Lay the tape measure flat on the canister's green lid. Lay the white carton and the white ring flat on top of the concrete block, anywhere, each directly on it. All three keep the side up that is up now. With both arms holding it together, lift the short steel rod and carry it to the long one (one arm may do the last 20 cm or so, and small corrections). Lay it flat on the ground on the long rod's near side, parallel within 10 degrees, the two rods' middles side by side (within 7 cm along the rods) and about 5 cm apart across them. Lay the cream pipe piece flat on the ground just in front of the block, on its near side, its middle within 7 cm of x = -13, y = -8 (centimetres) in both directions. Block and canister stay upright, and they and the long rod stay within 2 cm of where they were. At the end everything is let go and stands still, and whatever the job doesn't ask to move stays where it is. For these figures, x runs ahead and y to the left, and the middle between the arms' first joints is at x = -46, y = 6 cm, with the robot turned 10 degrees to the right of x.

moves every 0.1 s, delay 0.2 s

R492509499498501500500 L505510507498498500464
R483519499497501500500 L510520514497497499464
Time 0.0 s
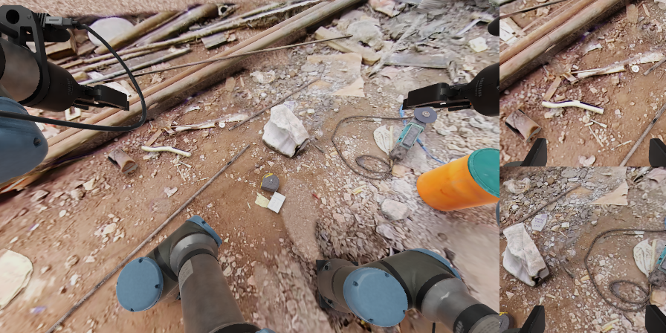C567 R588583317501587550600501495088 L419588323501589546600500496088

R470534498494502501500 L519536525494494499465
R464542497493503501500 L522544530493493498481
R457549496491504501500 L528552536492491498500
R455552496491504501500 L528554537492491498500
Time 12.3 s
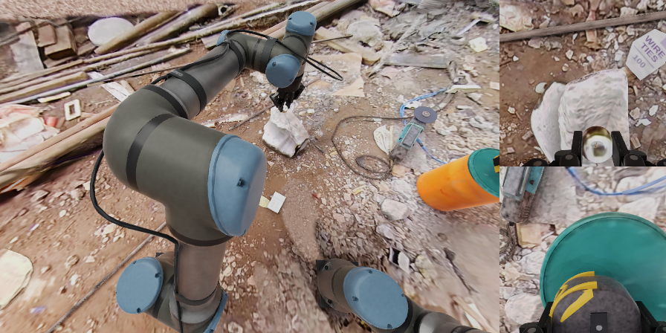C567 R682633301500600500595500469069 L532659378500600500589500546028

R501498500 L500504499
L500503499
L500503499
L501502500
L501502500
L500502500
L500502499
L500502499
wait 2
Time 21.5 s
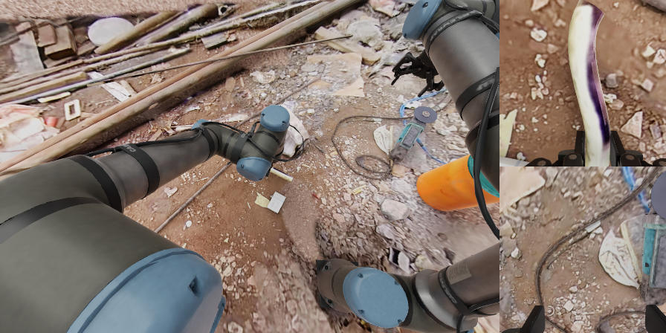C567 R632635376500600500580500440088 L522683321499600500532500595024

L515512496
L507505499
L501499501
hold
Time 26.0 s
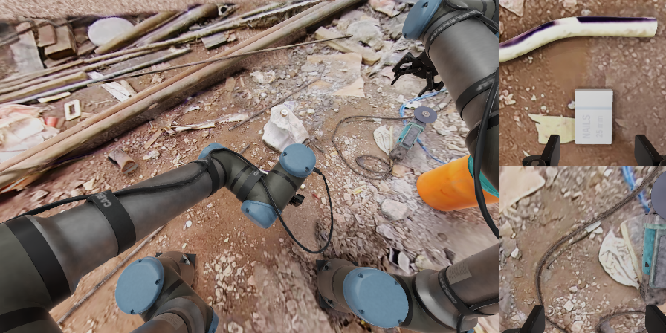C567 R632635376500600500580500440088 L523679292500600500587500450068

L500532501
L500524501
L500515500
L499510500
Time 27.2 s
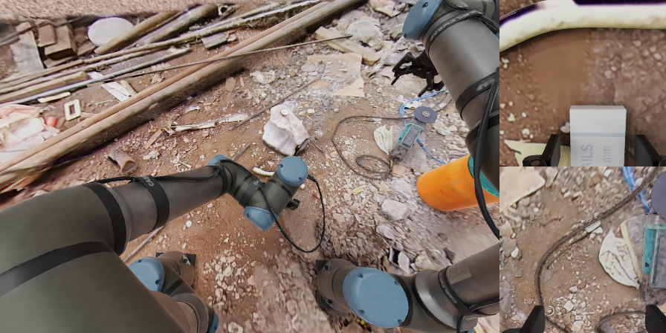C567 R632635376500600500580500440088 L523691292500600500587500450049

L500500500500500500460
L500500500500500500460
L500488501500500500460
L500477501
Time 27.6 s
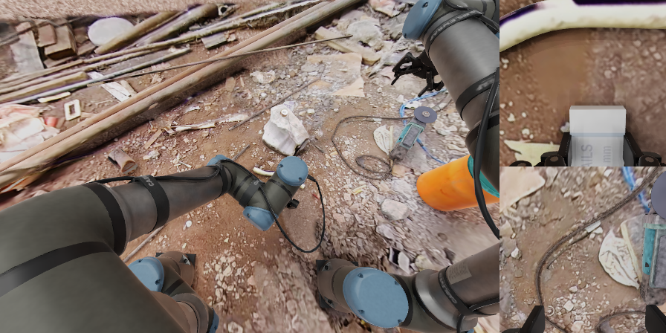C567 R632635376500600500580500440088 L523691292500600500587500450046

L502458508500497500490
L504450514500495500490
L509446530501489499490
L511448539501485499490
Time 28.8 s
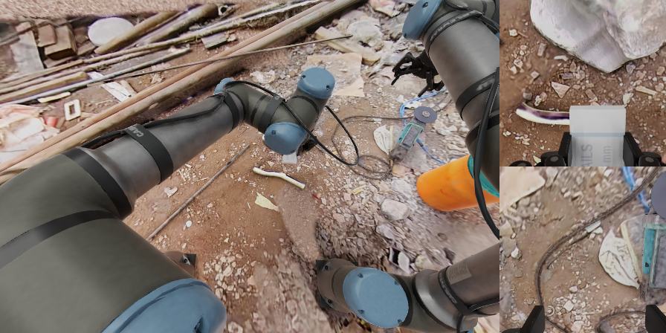C567 R632635376500600500580500440088 L535656337500600500600500506046

L516505560500477500490
L516508555500479500490
L511512540500484500490
L509514529500489500490
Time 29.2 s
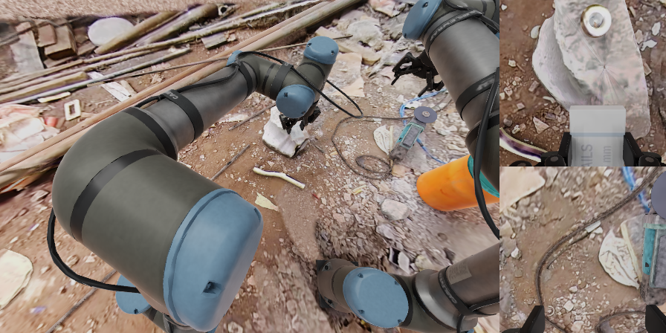C567 R632635376500600500580500440088 L540657356500600500595500531046

L503510513500495500490
L502505506
hold
hold
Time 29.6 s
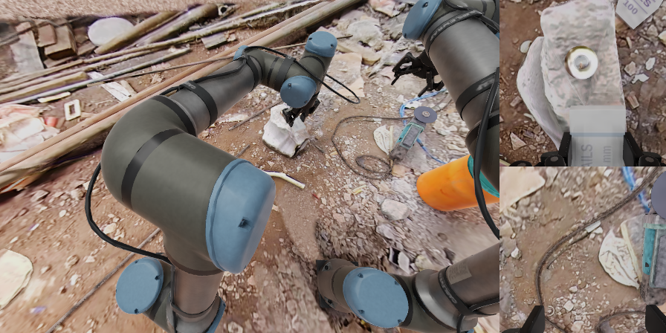C567 R632635376500600500580500440088 L542661363500600500592500540046

hold
L500504500
L500510500
L500510500
L500508500
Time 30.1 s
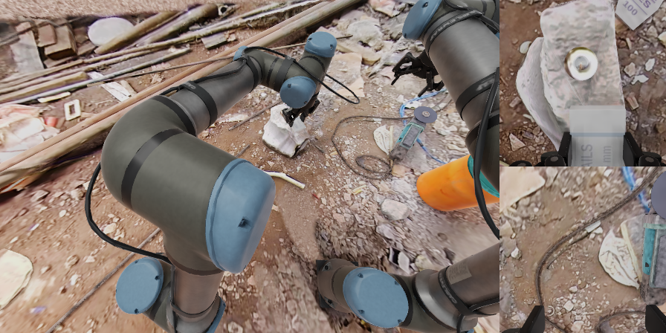C567 R632635376500600500580500440088 L542662363500600501591500540046

L500504500499500500522
L500503499499500500522
L500502499499500500522
L500500500500500500516
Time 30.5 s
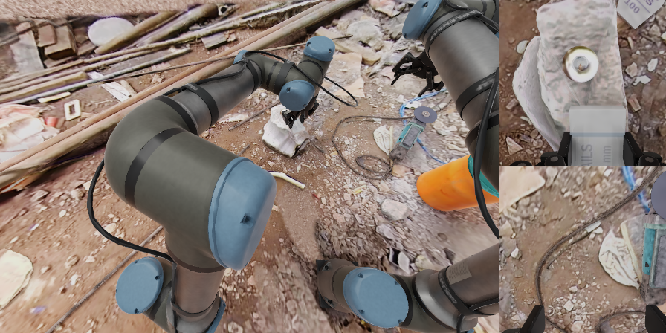C567 R632635376500600500580500440088 L542664363500600500591500540051

hold
hold
hold
R492505509500501500460 L499488500
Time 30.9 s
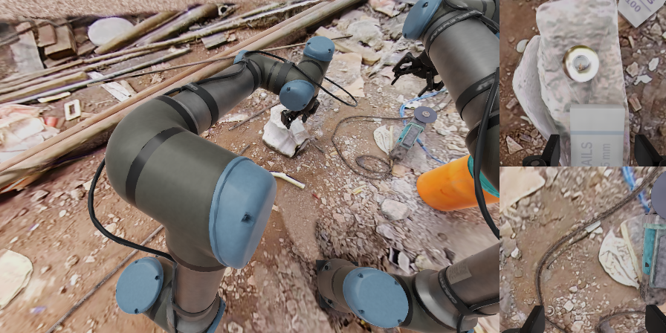C567 R632635376500600500580500440088 L542664363500600500591500540068

R485510518500502500460 L497475501500501500500
R472518533500504500460 L483469504500510500466
R466522540500505500463 L469472508500519500466
R459527548500506500478 L454482511500527500467
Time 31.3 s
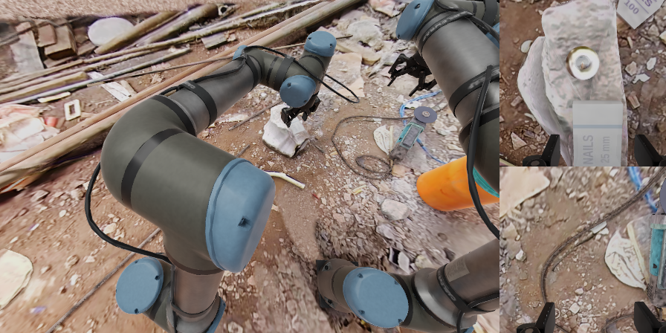C567 R628638381500600500579500438057 L541658363500600500593500538067

R458528549500507500487 L449489512500530500483
R457529551500507500500 L445497513500532500500
R456529551500507500500 L445500513500533500500
R456529551500507500500 L444505513500533500500
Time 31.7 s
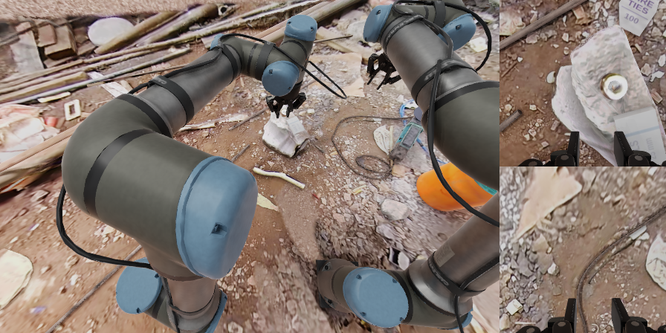C567 R611649401500600500573500431035 L521654368500600499600500497034

R456530551500507500500 L444507513500533500500
R457531551500507500500 L445511513501533500500
R457531550500507500500 L445514513501533500500
R456530550500507500500 L445520513500533500500
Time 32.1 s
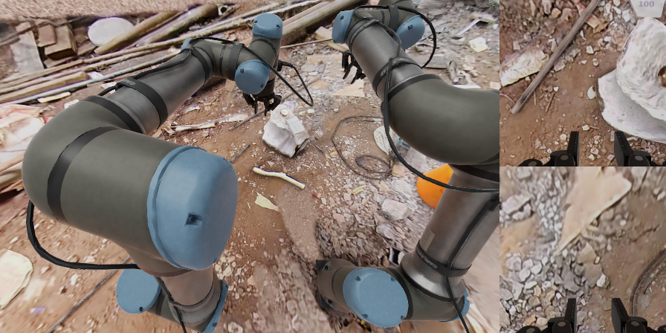C567 R595660420500600500566500425035 L501657373500600500590500456034

R456531550500506500500 L444524513500533500500
R459529547500506500500 L451532511500529500500
R463529542499506500500 L456539510500526500500
R471523532499505500500 L472539507500516500500
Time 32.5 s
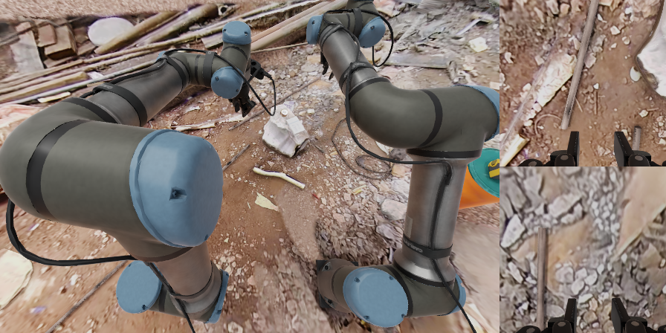C567 R580671437500600500560500420035 L482666377500600500566500425034

R478520525500503500500 L483534504500510500500
R489511512 L495520500
R495505505 L497509500
hold
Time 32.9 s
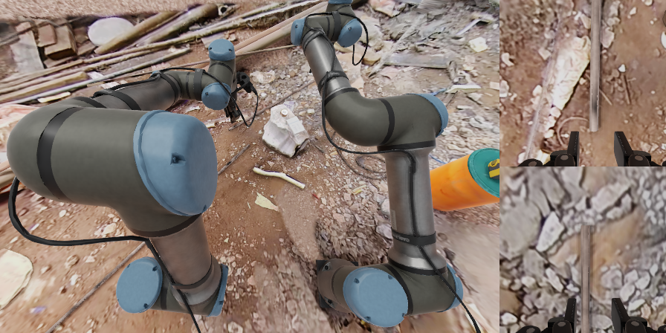C567 R573677445500600500557500418035 L476676379500600500557500418034

hold
R500498501
R500498501
R500498501
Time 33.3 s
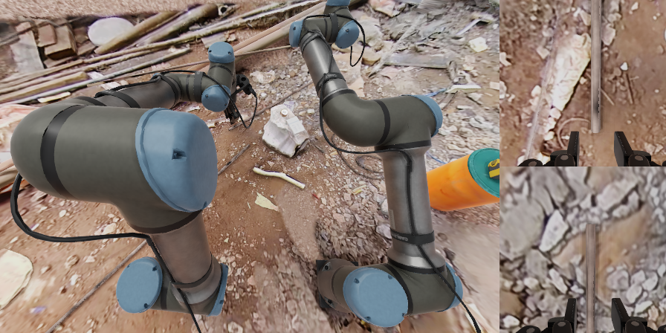C567 R573677445500600500557500418035 L476677379500600500557500418034

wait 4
R500509500 L501510500
R500519500 L502519500
R500529500 L503529500
R501533500 L503530500
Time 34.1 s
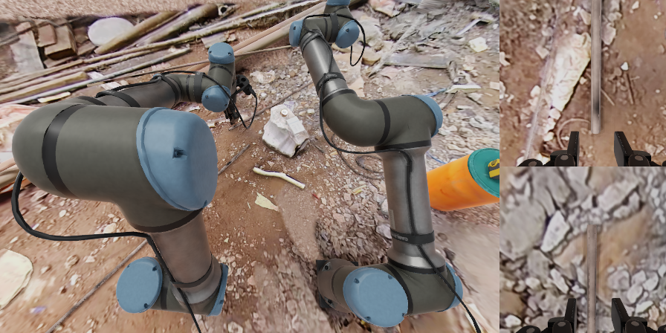C567 R573680445500600500557500418035 L476681379500600500557500418034

R501528500 L502526500
R500522500 L501520500
R500513500 L501512500
R501510499 L501508500
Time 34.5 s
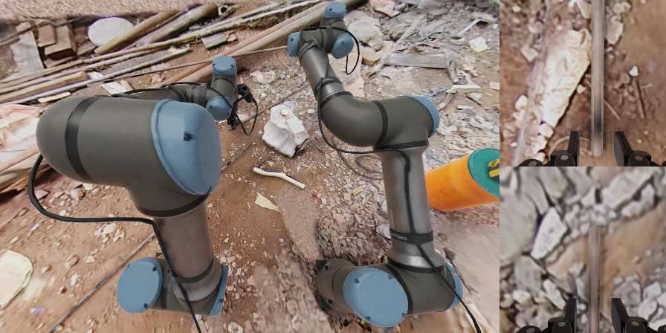C567 R573689446500600500557500418035 L476690379500600500557500418034

R501506499 L501503500
R501504499
R500501500
hold
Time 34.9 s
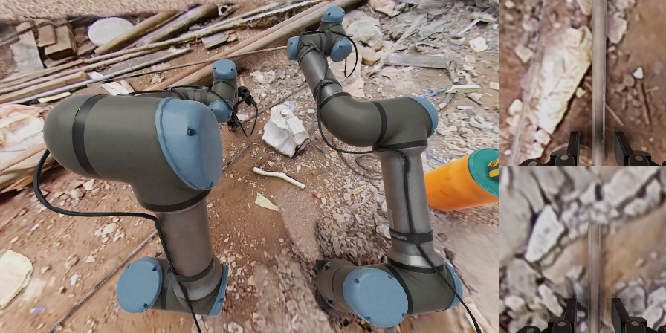C567 R573691445500600500557500418035 L476691379500600500557500418034

R500501500500501500466 L500500500500500500466
R500501500500501500466 L500500500500500500466
R500501500500500500466 L500500500500500500466
R500501500500500500481 L500500500500500500482
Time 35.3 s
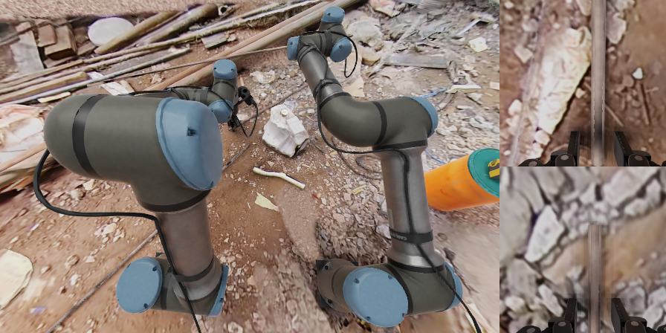C567 R573691445500600500556500417019 L477691379500600500557500418018

R500501500500500500489 L500500500500500500488
R500501500500500500489 L500500500500500500488
R499490499500500500489 L498489498500500500488
R497479497 L496478497
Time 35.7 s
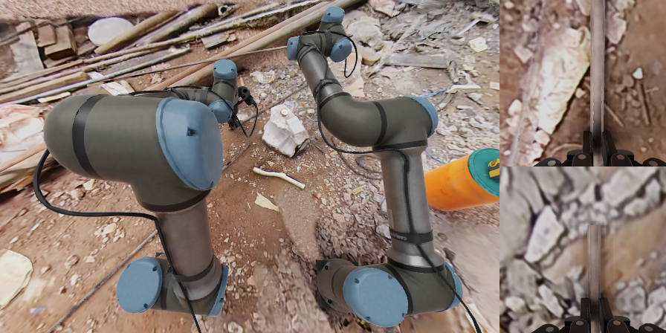C567 R573691445500600500556500417012 L477691379500600500557500418012

R489464491 L488463490
R482455486 L482457486
R475446479 L474447478
R472440476 L471441476
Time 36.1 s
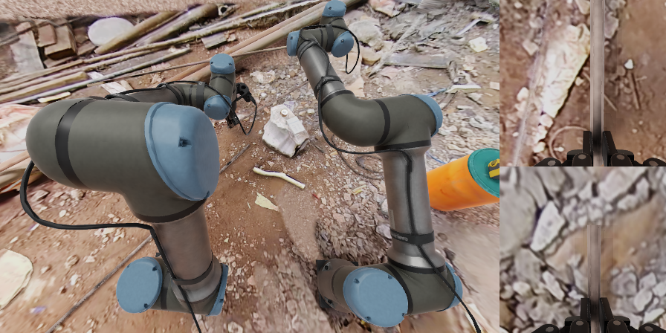C567 R569679441500600500557500417012 L472679375500600500557500418012

R469439468 L466439472
R470443463500502500490 L464443470500502500490
R473461448500505500490 L460462466500505500490
R475476438500508500490 L458477464500508500490
